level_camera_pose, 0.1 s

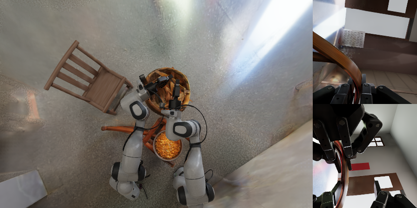R 100 993 251, 9 -13 99, 3 -99 -13, 60. L 65 1018 284, 86 -4 51, -11 -99 10, 16. Camera 1722, -2 99 11, 100 2 0
R525748313509487599503401487060 L516754321586496551489401510016

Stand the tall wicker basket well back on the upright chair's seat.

R524751313508488599503401488060 L516752321585495553488401509000
